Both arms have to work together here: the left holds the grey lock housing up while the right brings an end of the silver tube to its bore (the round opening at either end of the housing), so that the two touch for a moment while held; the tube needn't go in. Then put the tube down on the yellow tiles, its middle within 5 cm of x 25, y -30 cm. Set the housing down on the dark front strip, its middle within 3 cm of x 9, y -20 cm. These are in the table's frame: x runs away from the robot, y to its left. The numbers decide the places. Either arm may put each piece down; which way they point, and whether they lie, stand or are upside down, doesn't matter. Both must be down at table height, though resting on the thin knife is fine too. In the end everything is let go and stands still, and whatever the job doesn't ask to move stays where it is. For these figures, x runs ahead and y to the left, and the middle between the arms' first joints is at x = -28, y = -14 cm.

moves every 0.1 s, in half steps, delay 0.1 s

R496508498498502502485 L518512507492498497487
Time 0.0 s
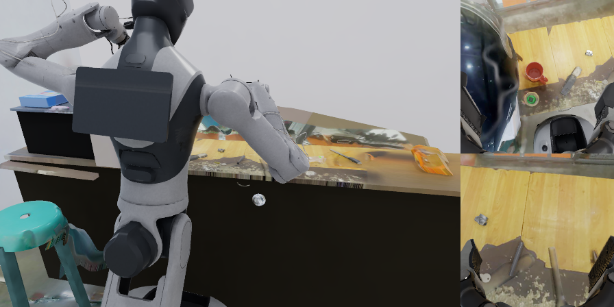C522 R530582575508555583600499491119e551594464 L406519578529560575594496466119e320510505

R494518496494502504485 L537524515484496493487
R490520495494502506490e522478496 L549534521478496492483
R492518497494502506500e530470494 L554538524474496492490
R500516498494502500500 L552538524476496492494
R498518498494502502472 L552538524476496492491e546446527
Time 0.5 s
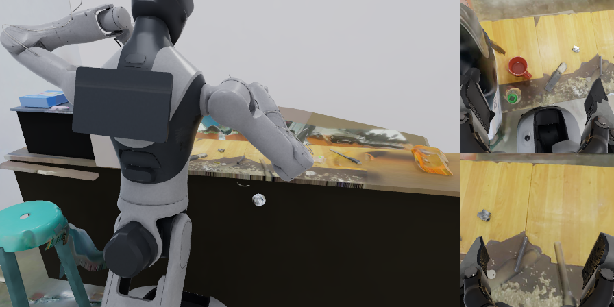C522 R528586574508559581599502489107e554591464 L417526582532569565594484471100e326501509

R494522496492502505472e520478499 L556540524474494492492e550446530
R492522495492502505482e526472498 L548536525476494494494
R498522496492504501500 L550538524476496494490
R494526496492504505500 L556538524476494492491
R492526495492504505500 L555540522476494492494e556468534
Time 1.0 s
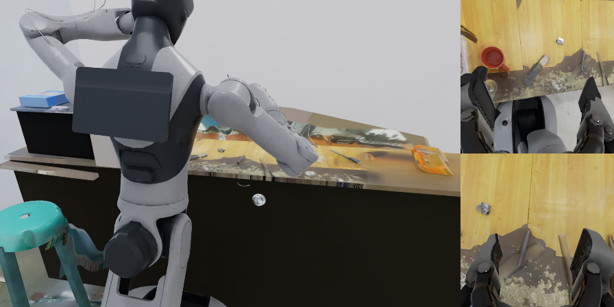C522 R527591573507564576599506486080e557588464 L431535588535579551594472480085e338492518

R490526495491502507472e512484503 L553544522478494492491e556468528
R488526497491502507472e516480503 L548548523480490495491
R498526496490504503482 L551552520478488494494
R498516498494502502500 L531534512486494497500
R496516498496502504500 L529534510490494497491e541482511
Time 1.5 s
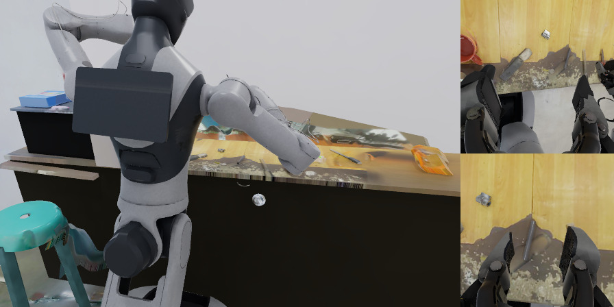C522 R524597572505570571598510484053e558586465 L443545592536585539593464492076e351487527

R492522497494504506500 L541544513488488495491e555478516
R488530495489504507500e506492506 L543556515484484499494
R492518497494502504500e510486505 L525536510490492499500
R500514498496502502482 L526538508490492499491
R496520496494502504482 L537548511488486497491e557492518
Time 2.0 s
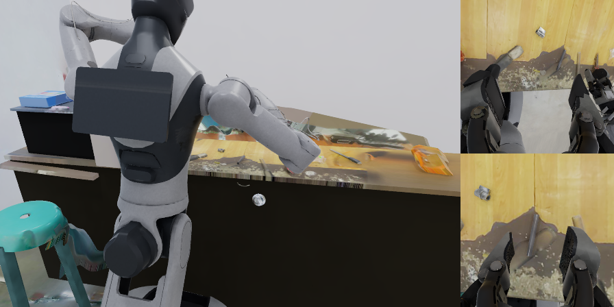C522 R523602571504574567597513480042e558585466 L453556595536587533591460506063e363485533

R492528495490504505488 L543564509486482499494e571492521
R492520495494502506500 L522540508494488502500
R492514497496502506500 L520542505494490502494
R492522495492504505500e504494504 L530552508492484501494
R490528495490504505500e503494508 L538568505488480501500e571506521
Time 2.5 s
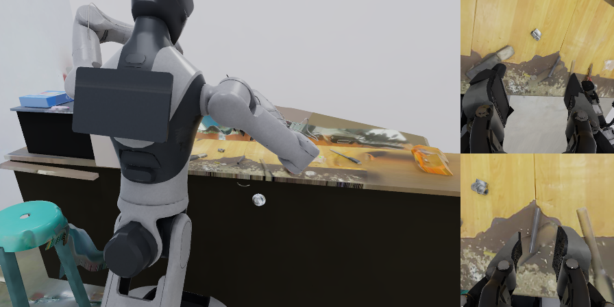C522 R521607570501578562596517477035e558586467 L459567597532589532590461520055e373486537

R498516500 L526542502492488501500e554496504
R496516498496502504500 L518542505496488504500
R492522495493502508500 L526552508494482502500
R490528495489504507500 L532570502492480503500
R494518498494502504500e504494506 L520544501494488504500e548510507
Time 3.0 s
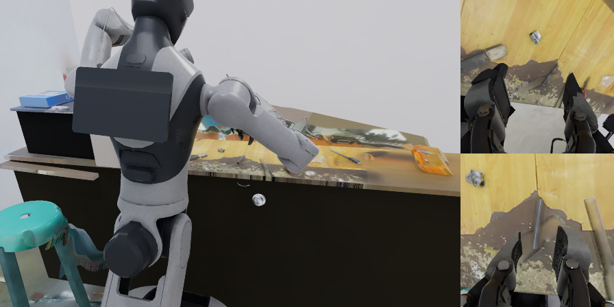C522 R519613569499582557595519474035e558586468 L467581597526592529586464537055e388489541

R492516499496502504500e504494504 L520544499496488504500e550510503
R496522496494504504500 L524554508496480504500
R492528495492504505500 L530570500494478506500
R492518497494502506500 L518546501496486504500
R492520495494502506500 L520544499496488502500
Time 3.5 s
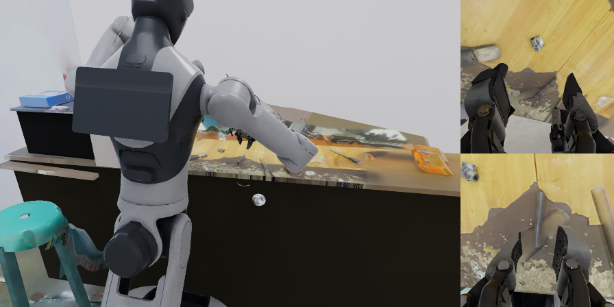C522 R518617568498585553593521471035e557586469 L472593597519594529581468549055e400495543

R492524495492502505500 L524554506496480502500
R490530493489502507500 L530572498492478505500
R492518497494502504500 L518546499496488504500
R492516497496502504500e504496506 L518544501496488502500
R490520497494502506500e502496506 L524556506494480504500
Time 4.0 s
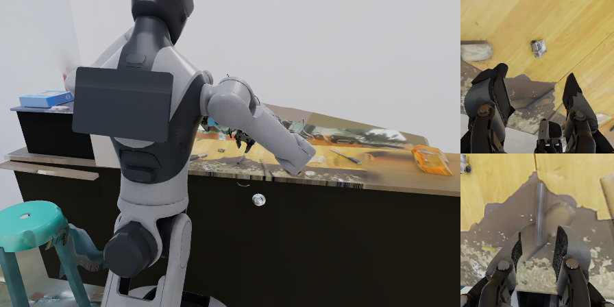C522 R515622567494587548592524468035e556588470 L478604599513595528573472562055e410504546

R496526496492504503500 L530572498492478505500
R498516500496502502500 L520546499496488502500
R496512500496500502500 L518544501496488502500e507560521
R496512500 L520548505496484504500e509576521
R494514500498502504500 L524556494492484499500
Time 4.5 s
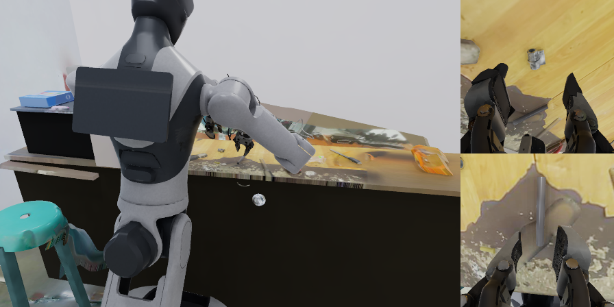C522 R514626567493589545591524466035e556588471 L483619599505597524563478575055e417518548

R496512500 L522544496494486500500
R498510500496502502500 L514530499498490502500
R498508500e504494506 L508524501498494500500e499546508
R496508502 L506522500e491546511
R500508500498500500500 L506522498496494498500
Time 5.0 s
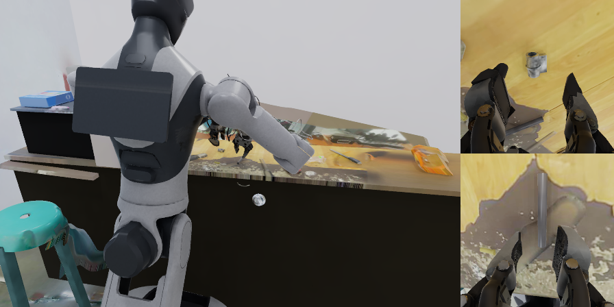C522 R514628567492590543590525464035e555588471 L486626599503597523558479579055e420530549

R500508500 L506518498
R498506500498500502500 L506514500498496500500
R498506500 L504512500
R498506502 L502512500e498526502
R498508502498502502500 L502514500498498500500e498528502
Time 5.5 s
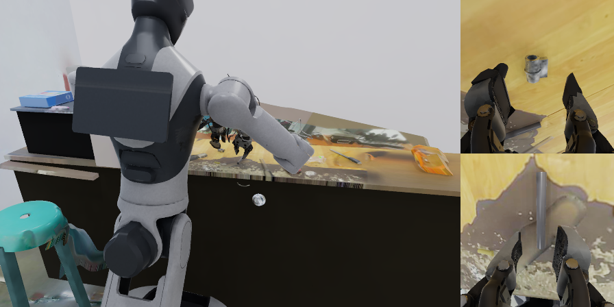C522 R513630567492590542590525464035e555588471 L487629600502597522556480581055e421535549

R498506500 L504510498
L502504500
hold
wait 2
R498506500500500500493
R498510500500500500493
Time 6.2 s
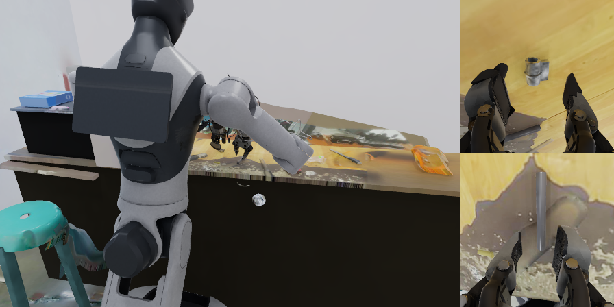C522 R513631567492591542589525463031e555589471 L487630600503598521555481581055e420537549

R498514498500500500495
R498514498
R500514500
R500512500
R500510500
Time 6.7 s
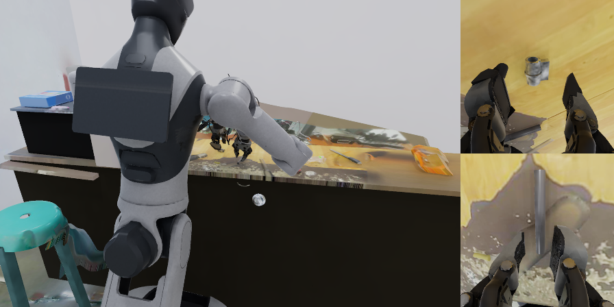C522 R513634567492591542589525463028e554590471 L487630600503598521555481581055e420537549

R498510500
R498510502
R498512502
R498512502
R498512500
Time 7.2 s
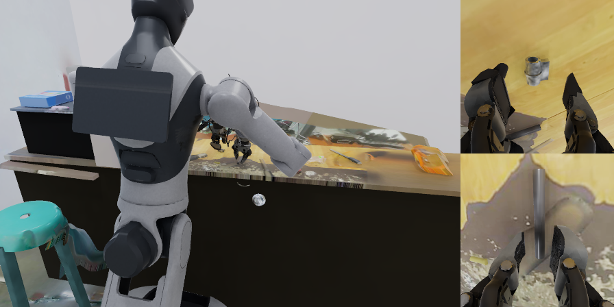C522 R512636567492591542589525463028e553591470 L487630600503598521555481581055e420537549

R498512500
R498512500
R500500500
R500500500500500500500
hold
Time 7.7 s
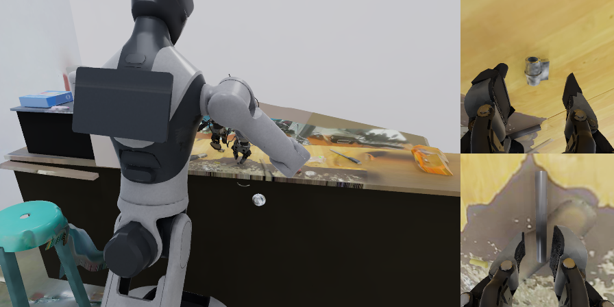C522 R512636568492590542589526463028e552592470 L487630600503598521555481581055e420537549

hold
R498504500500500500485
R498508500500500500485
R498508500500500500478
R500504500500500500486
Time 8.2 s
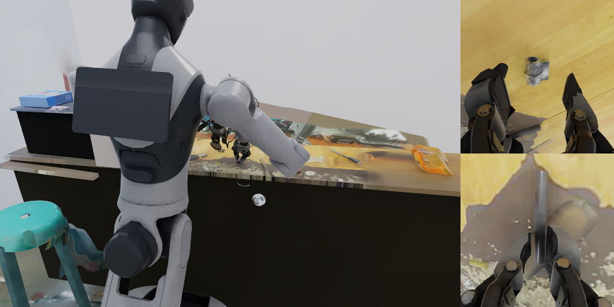C522 R512637568492590543589526463010e552592470 L487630600503598521555481581055e420537549

R500504500500500500491
R500504498500500500491
R500504498500500500491
R504492496
R506482496
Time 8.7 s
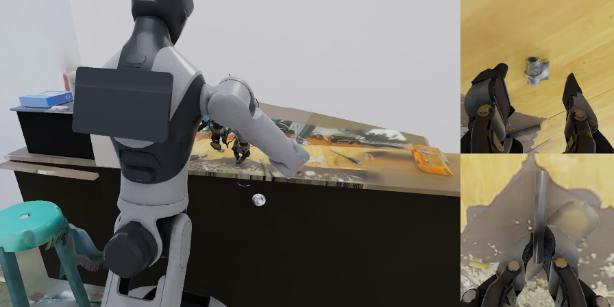C522 R512637567491590543589526463010e552591470 L487630600503598521555481581055e420537549

R510464497
R514452501
R516448501
R516450501
R510466503
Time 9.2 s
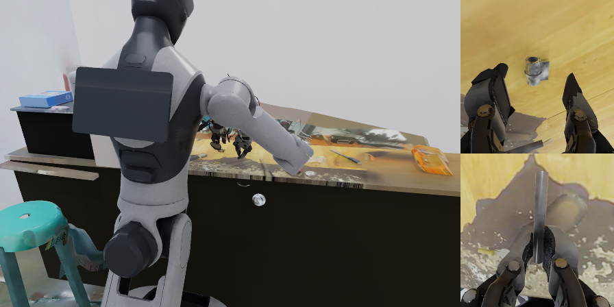C522 R514628566491590542589526463010e555588471 L487630600503598521555481581055e420537549

R506484504
R502496502
R502496500
R502496500
hold
hold
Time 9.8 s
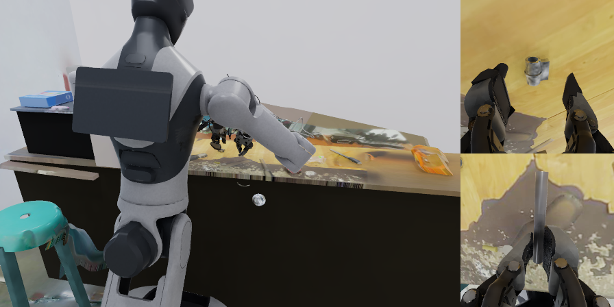C522 R514626566492590543589526463010e556587471 L487630600503598521555481581055e420538549

hold
L500502502500500500491
L500506502500500500491
L498510502500500500494
L498512502
L498510502
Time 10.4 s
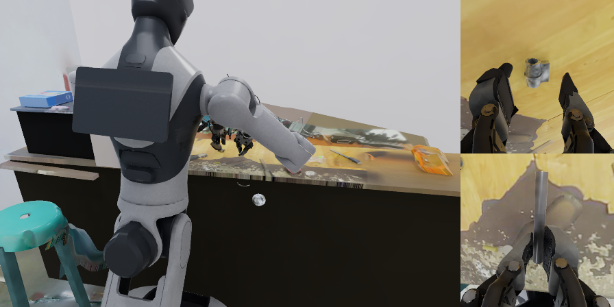C522 R515626566492590543589526463010e556587471 L487631600503598521555481581046e421538549

L500510502
L500512502
L498510502500502502500
L498508502
L500506502
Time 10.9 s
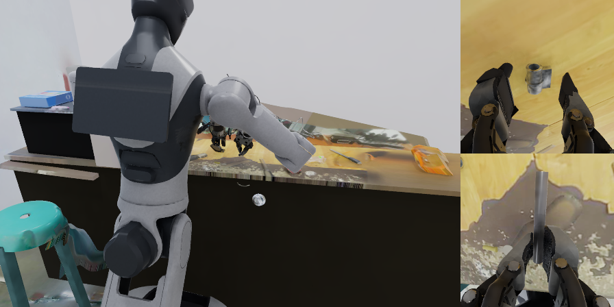C522 R515626566492590543589526463010e556587471 L487634600503598521555481581046e422541549

L500508502
L500510502
L500512502
L500512502
L500510502
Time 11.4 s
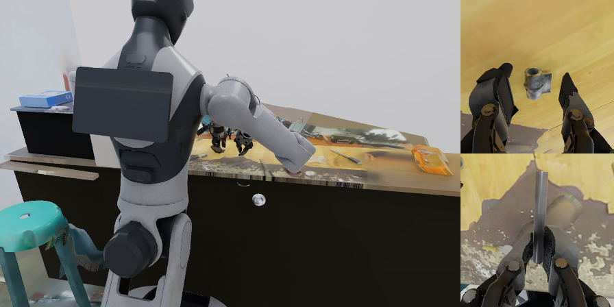C522 R515626566492590543589526463010e556587471 L488635601503598521555481581046e423542548

L500512502
L500500500
L500500500
hold
hold
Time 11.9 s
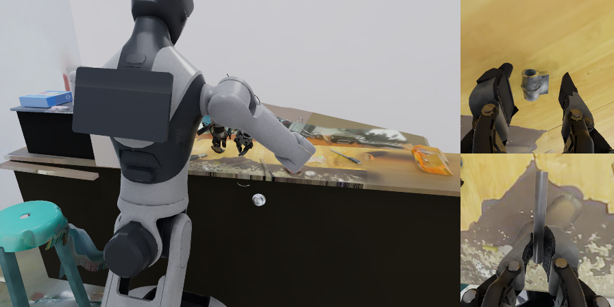C522 R515626566492590543589526463010e556587471 L488635601503598521555481581046e424543547

L500504500500500500484
L500506502500500500484
L500504500500500500460
L498502500500500500468
L498502500500500500474
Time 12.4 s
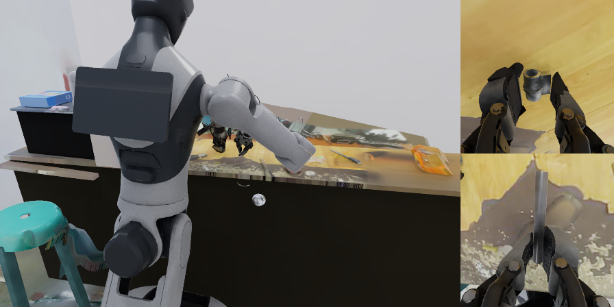C522 R515626566492590543589526463010e556587471 L488636601503598521555481581027e424543547

L498502500500500500474
L498502500500500500474
L496490498
L494480496
L496464496
L496454498
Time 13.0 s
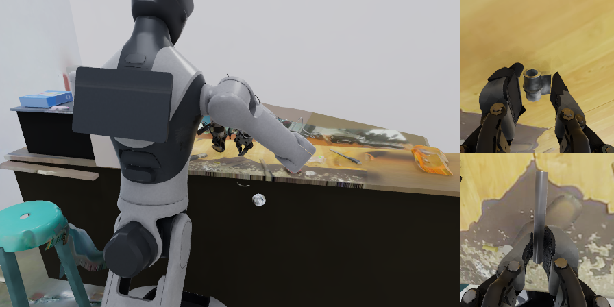C522 R515626566492590543589526463010e556587471 L487632600502598521555481581027e422539549

L496450498
L494450498
L498468500
L500486502
hold
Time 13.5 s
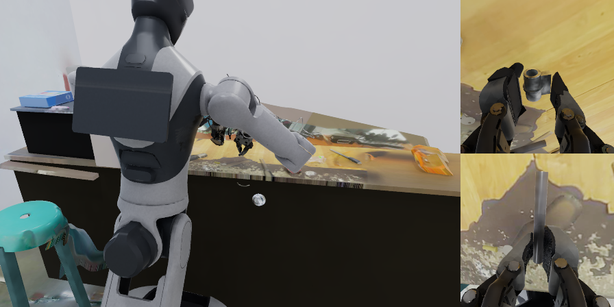C522 R515626566492590543589526463010e556587471 L487625599503598521555481581027e419534550

hold
L500496504
L500496504
L500498502
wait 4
R502498498500492502491 L508496497504506496490
R504494496500484504491 L519494493507514492490
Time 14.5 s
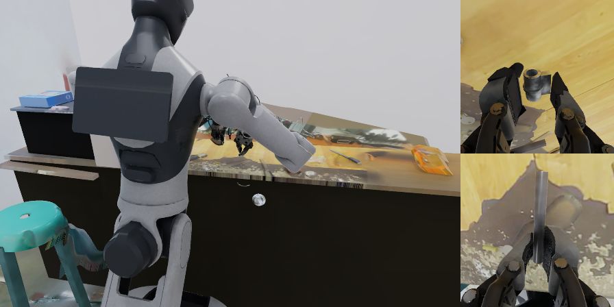C522 R514625566490590543590527466010e557586470 L487625599504597523556479580027e418532551

R513492493501476508491 L529490486511522491490
R515490489501470510491 L535486484513526487490
R521490489503470510491 L540486479513528485490
R519490489501470510491e527464482 L537486481515528487490
R521490489501470510491e531460488 L538486479515528487490
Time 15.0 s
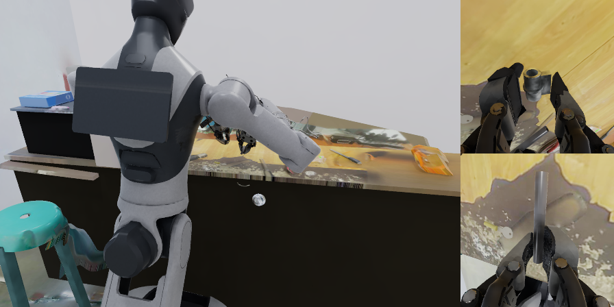C522 R514622563469587539593537492010e560584466 L497621596522593531569463563027e415528552

R525488492501468508491 L537486481515528487490
R523488494503468510491 L535488482515528487490e498476496
R518486495503470510491 L535488480513528487490e502478494
R514492499502484504491e516472505 L517494489508518495490
R510492505502486504491e515470511 L517496489508514495490
